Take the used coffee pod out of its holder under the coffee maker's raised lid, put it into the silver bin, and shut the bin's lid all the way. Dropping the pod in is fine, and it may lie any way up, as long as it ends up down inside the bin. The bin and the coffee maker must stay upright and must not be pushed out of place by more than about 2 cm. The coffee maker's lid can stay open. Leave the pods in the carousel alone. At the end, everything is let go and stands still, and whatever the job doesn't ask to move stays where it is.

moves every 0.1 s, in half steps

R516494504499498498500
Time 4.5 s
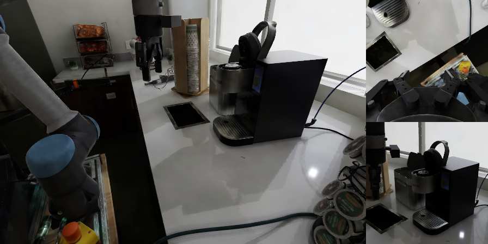C529 R478538389495600502473500404085

R561482520500490496500
R626466544498480489500
R700456580497466483500
R764456621497456476500
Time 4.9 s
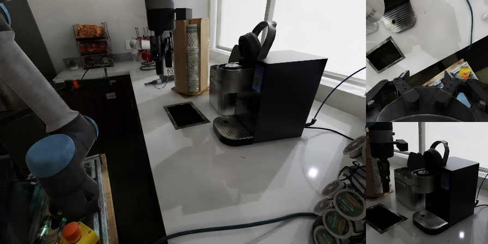C529 R491534393499600501480501402085

R721468607498462480500
R744484640499458478500
R678496609498470485500
R698510639499466482500
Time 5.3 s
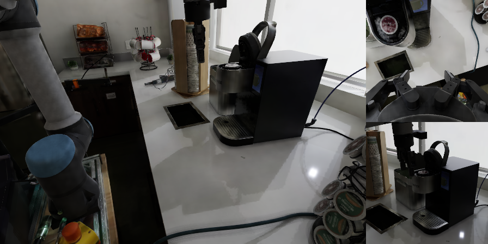C529 R519530408508600501497501400085

R704526661499464482500
R662526634498470485500
R653534638499472487500
R615534613500478488500
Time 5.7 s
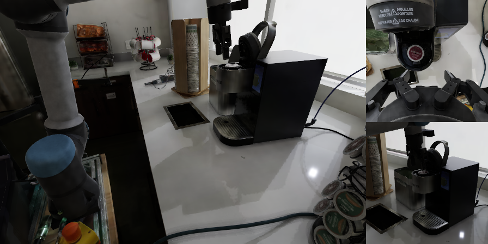C529 R540533424514599502510500400085

R581528582500484493500
R550520554500490496500
R526514529499494498500
R514510515
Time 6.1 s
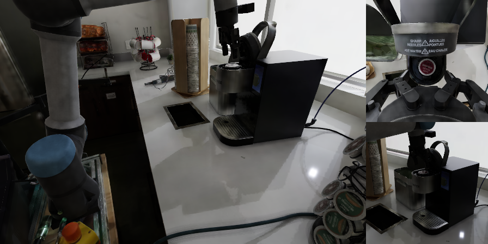C529 R547535432517599503515500401085

R506506506
R502506503
R501504502
hold
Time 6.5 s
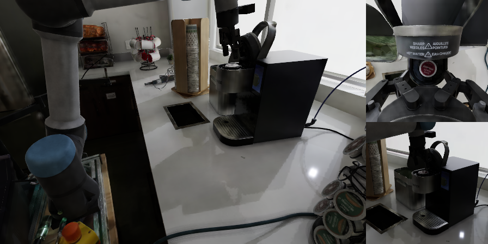C529 R548536433517599503515500401085

hold
hold
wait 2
R502504499500500500485
R503506498500500500485
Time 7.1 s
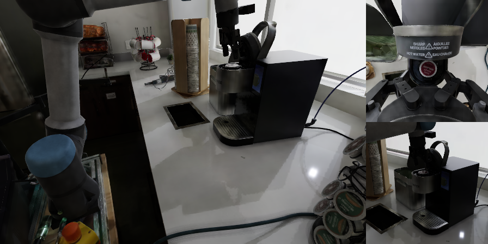C529 R548536433517599502515500401085

R506510499500500500485
R506512499
R508514498500500500494
R508514498
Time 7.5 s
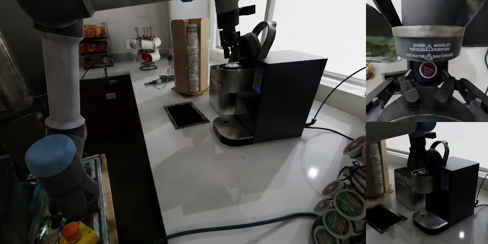C529 R548537433517599502516500401070

R507512496
R505512497
R505512497
R505512497
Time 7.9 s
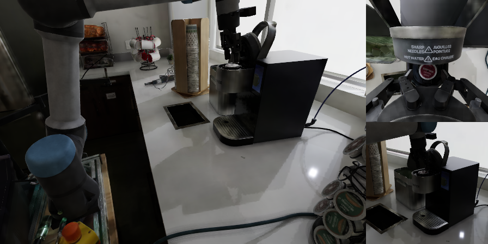C529 R549538433517599502516500401070

R505510497
R505510497500502500494
R505510497500502500494
R506510499500502500494
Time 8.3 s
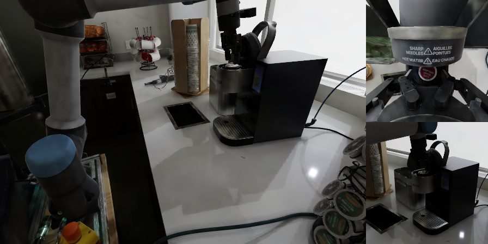C529 R550538433517598502515500401068

R506512499
R505512497
R505512497
R505510497
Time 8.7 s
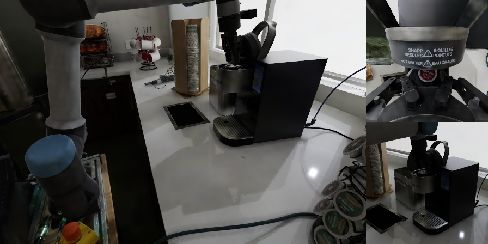C529 R550539433517598502515500401064

R503508498
R503506498
R502506496
R501504497
R501504497
hold
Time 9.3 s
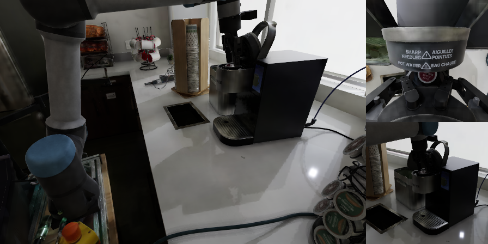C529 R550540433517598502515500401064

hold
hold
R500500500500500500474
R500498500500498500474
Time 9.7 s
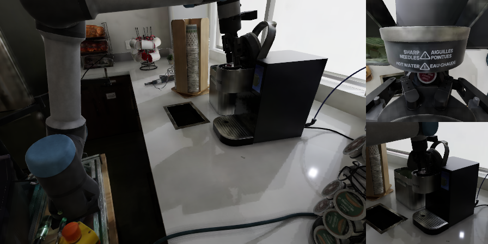C529 R551540432517599502515500401064

R500498500500498500474
hold
R500498500500500500484
R500500500500500500491
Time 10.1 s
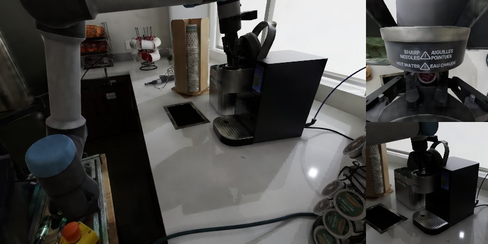C529 R551540432517599502515500401047

R500500500500500500491
R500500500500500500491
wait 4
R500488500
R500476500
R500472500
R500464500
R498458501
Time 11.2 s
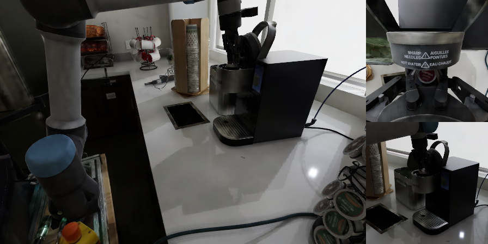C529 R550538432517599502515500401047

R498454501
R498452501
R498460501
R497460502
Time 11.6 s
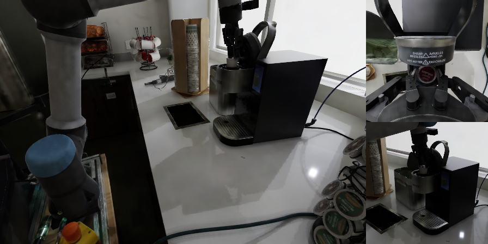C529 R550533432517599502515500401047

R496458500
R494456501
R492454502
R485456506
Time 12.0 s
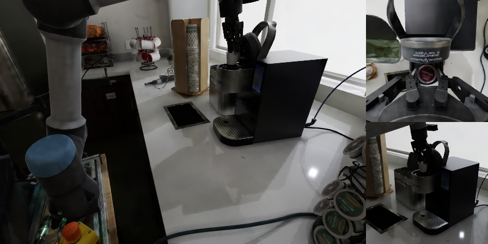C529 R550527432517599502515500401047

R479460512
R472464516
R467466519
R465466520
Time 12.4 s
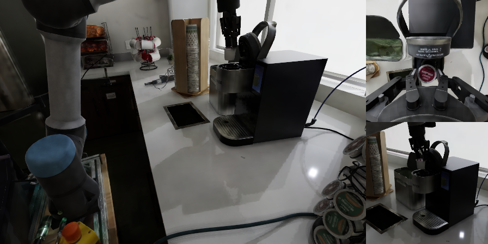C529 R548524433516599502515500401047

R464464521
R463462520
R461462521
R461460521
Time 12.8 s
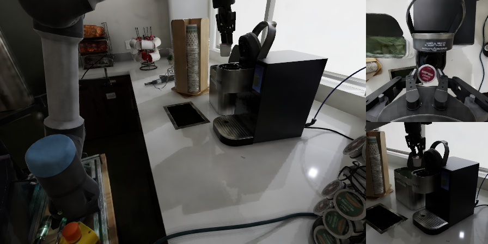C529 R544521436516599502515500401047

R461462521
R470468515
R478476510
R485482506
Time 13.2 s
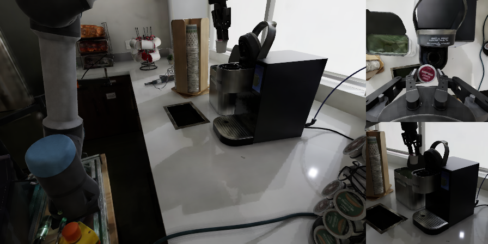C529 R540517438516599502515500401047

R490486503
R495488503
R497490502
R498494501
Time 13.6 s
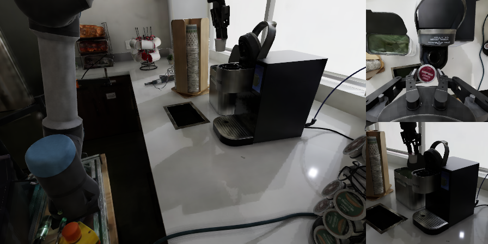C529 R539516438517599502515500401047

hold
hold
hold
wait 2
R508508509501500497490
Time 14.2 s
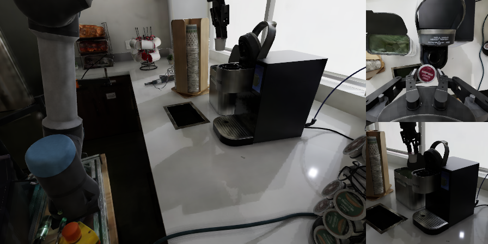C529 R539515438517598502515500401047

R528526537502500492490
R553550578504500484490
R578578626506500475490
R594604668509500467490
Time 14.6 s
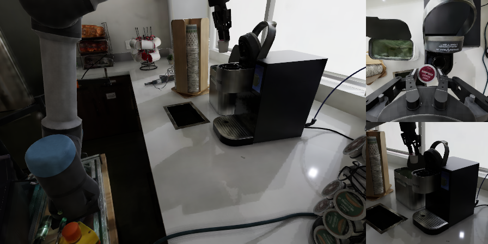C529 R544520446524597504515500401047

R595624702513500462490
R571602665511500471490
R559608672514500469490
R544606666515500470490
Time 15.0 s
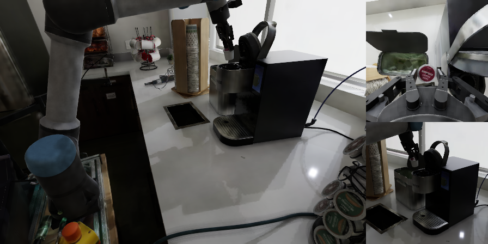C529 R554531467537592509516503401047

R533602659516500472490
R522586633513500479490
R512564592508500486490
R507544556505500493490
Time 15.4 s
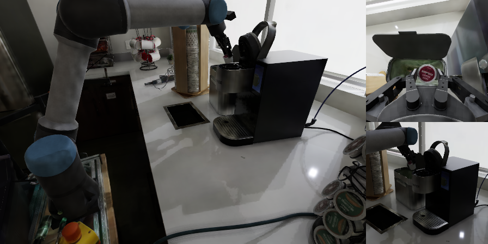C529 R557541483547587514516507402047

R503528528
R502520515
R501516506
R500514504
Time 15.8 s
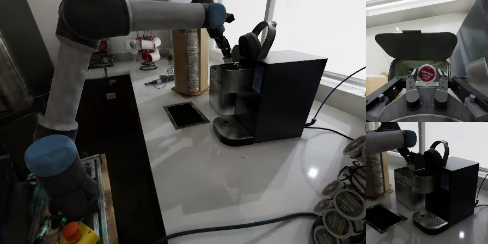C529 R558542486548586515516508402047

R501512502
R501510502
R500506500
hold
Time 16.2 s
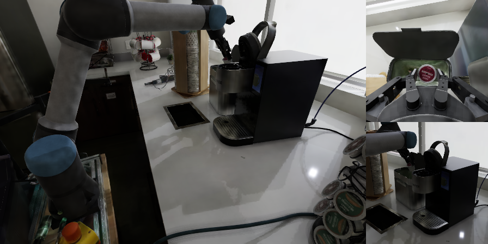C529 R558544486547587515516508402047

hold
hold
hold
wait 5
R500496500500500500515
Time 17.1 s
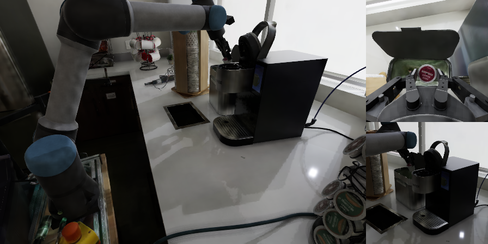C529 R558544486547587515516508402047

R500496500500500500515
R500496500500500500515
R500496500500500500515
R500496500500500500512
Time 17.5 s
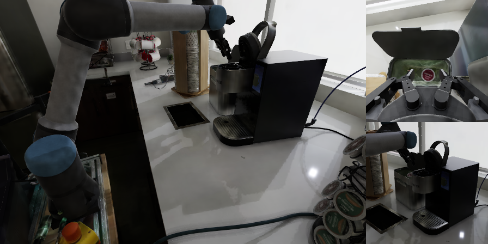C529 R558544486547587514516508402062

hold
hold
hold
hold
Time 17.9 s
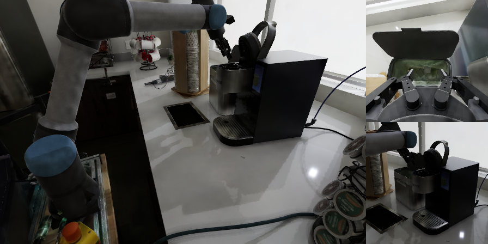C529 R558544486547587514516508402062

hold
hold
hold
R511494498500500500488
R520488498500500500488
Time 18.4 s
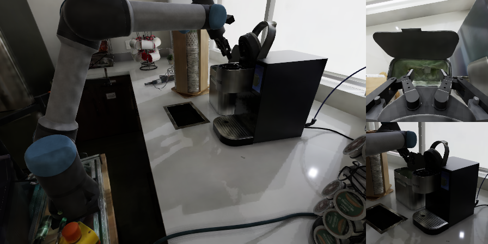C529 R558543486547587515516508402062

R530482499500500500488
R536480498
R537484499
R538484498500500500484
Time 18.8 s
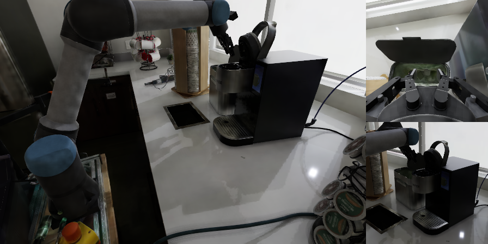C529 R561540486548587515516508402050

R540484497500500500484
R542484496500500500484
R543482498
R543482498498500501493
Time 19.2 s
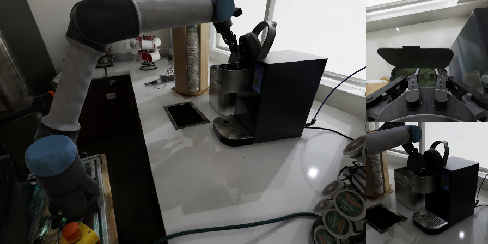C529 R566536486548586515516508402034

R543482498
R538488498
R538488498498500501484
R538488498499500503484
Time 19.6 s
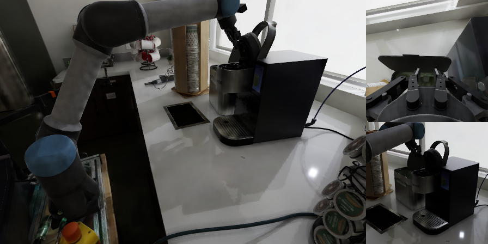C529 R570534485548586515516508402034

R540486497499500503484
R543484498
R543484498500500500494
R543484498
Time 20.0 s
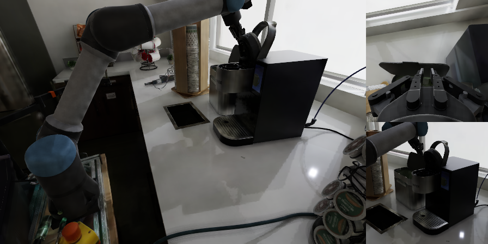C529 R575530485548586515516508402018

R537488499
R538492498498500501491
R541494499499500503491
R546496499499500503491
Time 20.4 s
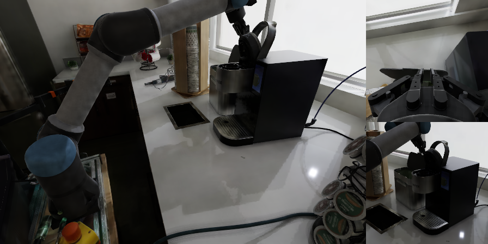C529 R579527485548586515516508402015

R543498498
R541512499
R538524501
R533532501
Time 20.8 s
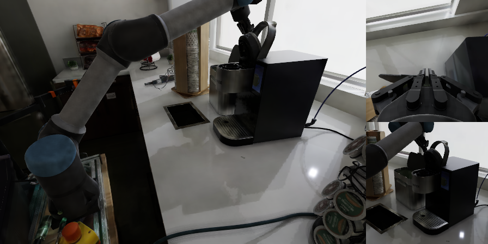C529 R584527485548586515516508402009

R532542502
R530548503
R525544504
R523548503
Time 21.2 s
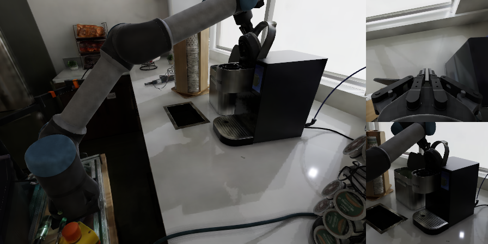C529 R587530485548587515516508402009

R522550501
R507544500
R495538499
R482524497
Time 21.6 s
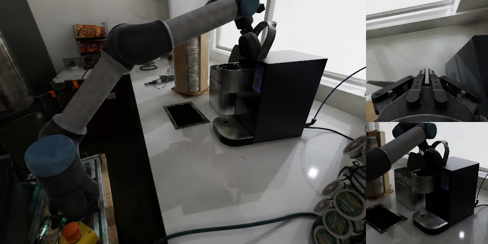C529 R588534485548587515516508402009

R472510496
R465498495
R461494497
R459492496
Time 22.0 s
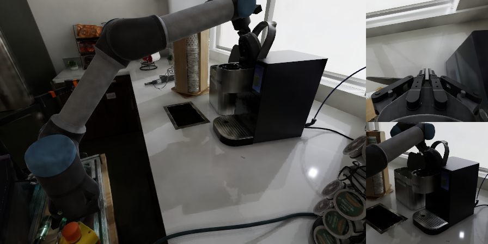C529 R585535485547587515516508402009

R459492496
R456492496
R456494496
R456496496
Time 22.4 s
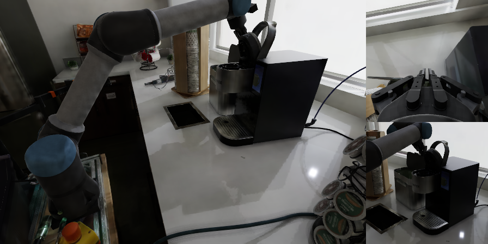C529 R579534484547587515516508402009

R456498496
R456500496
R456504496
R456508496
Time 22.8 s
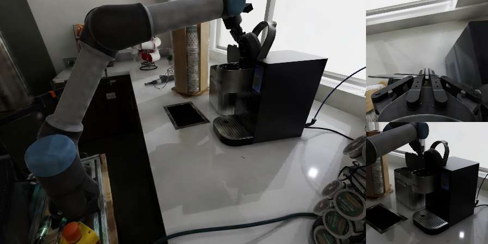C529 R574534483547587515516508402009

R456510496
R454514497
R453516495
R463514496
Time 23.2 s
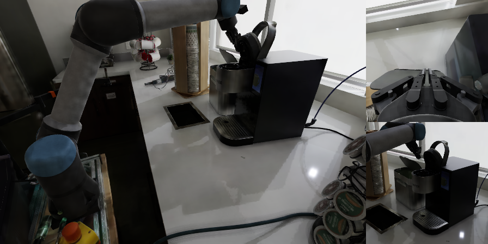C529 R569535483547587515516508402009

R466502497500500500515
R470488497500500500515
R471476498500500500515
R473468497500500500540
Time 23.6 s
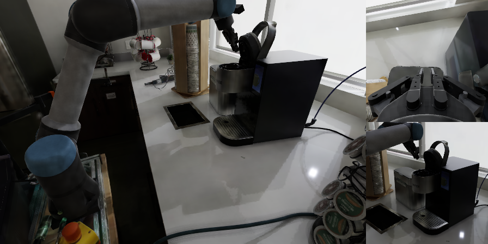C529 R565534482548587515516508402021

R476462498500500500540
R477460497500500500534
R478456499500500500534
R478454499500500500524
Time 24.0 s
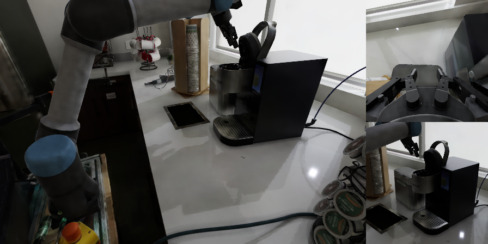C529 R563529482547587515516508402053

R478454499500500500509
R481454499
R481454499500500500527
R481454499500500500527
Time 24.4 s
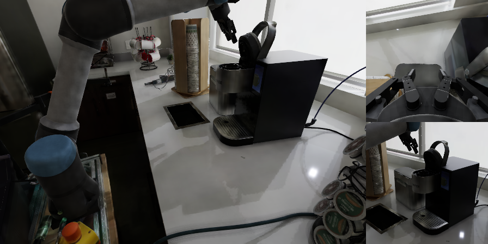C529 R560524482547587515516508402058

R480454498500500500527
R480452498500500500527
R480452498500500500517
R483460498
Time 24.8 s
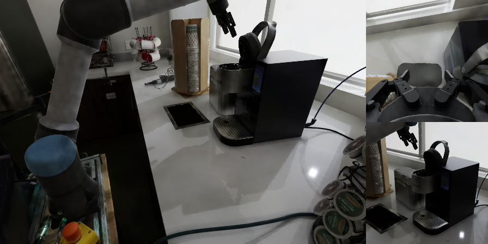C529 R559519481547587515516508402085

R488472500
R491482501
R496490500
R497494502
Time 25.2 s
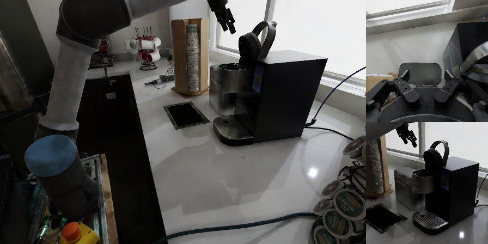C529 R557516481547587515516508402085

hold
hold
hold
hold
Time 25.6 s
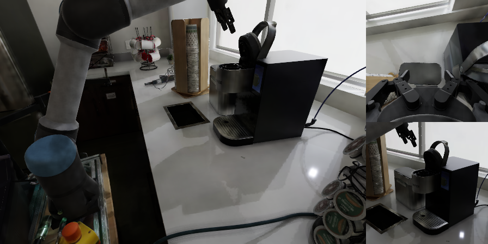C529 R557515481547587515516508402085

hold
hold
hold
hold
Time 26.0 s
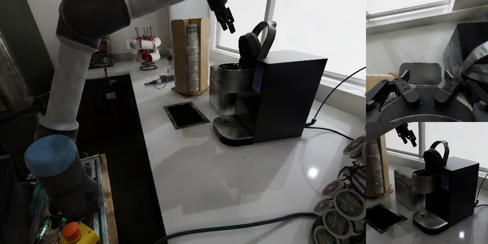C529 R557515482547587515516508402085

hold
hold
hold
hold
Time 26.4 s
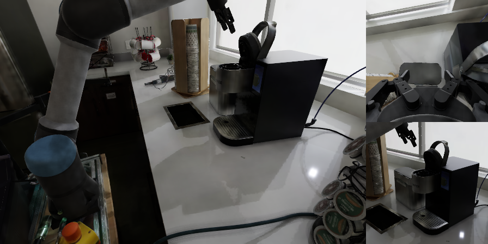C529 R557515482547587515516508402085

hold
hold
hold
hold
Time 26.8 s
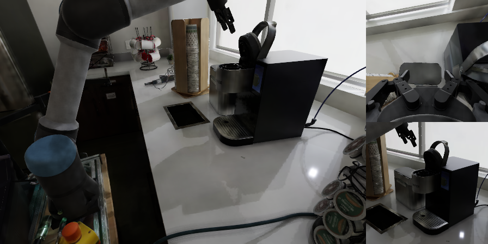C529 R557515482547587515516508402085

done
